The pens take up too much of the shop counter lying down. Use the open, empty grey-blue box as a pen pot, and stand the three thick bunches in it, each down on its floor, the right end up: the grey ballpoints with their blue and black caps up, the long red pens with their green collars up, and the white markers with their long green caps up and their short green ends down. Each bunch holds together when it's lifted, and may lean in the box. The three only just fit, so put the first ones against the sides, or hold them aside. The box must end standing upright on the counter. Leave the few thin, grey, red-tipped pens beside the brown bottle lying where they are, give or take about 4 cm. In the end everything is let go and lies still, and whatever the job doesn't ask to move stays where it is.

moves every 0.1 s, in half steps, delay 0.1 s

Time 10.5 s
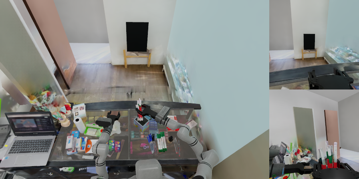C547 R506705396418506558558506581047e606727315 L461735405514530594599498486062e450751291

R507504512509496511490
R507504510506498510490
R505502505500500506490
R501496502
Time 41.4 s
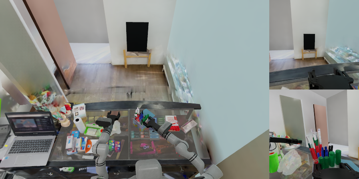C547 R519743395430514570572507569048e610739295 L461735405514530594599498486062e450751291

R496498499500500500514
hold
hold
hold
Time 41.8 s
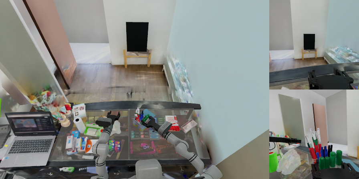C547 R519743395430514570572507569062e610740294 L461735405514530594599498486062e450751291

hold
R515496485
R527494472
R539498465
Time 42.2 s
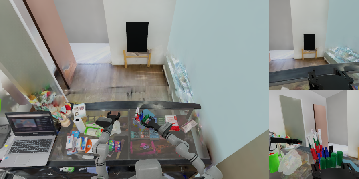C547 R521741392430513570571507570062e612739292 L461735405514530594599498486062e450751291

R538498467
R535498472
R521500483
R527486479
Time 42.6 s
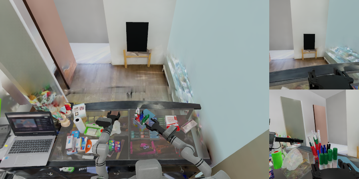C547 R526741386430514570572507569062e619736286 L461735405514530594599498486062e450751291

R534468468
R527480479
R510500493
R502504499
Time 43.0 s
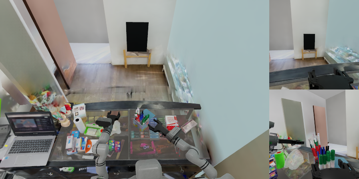C547 R531736382430513570572507569062e622733282 L461735405514530594599498486062e450751291

hold
hold
hold
hold
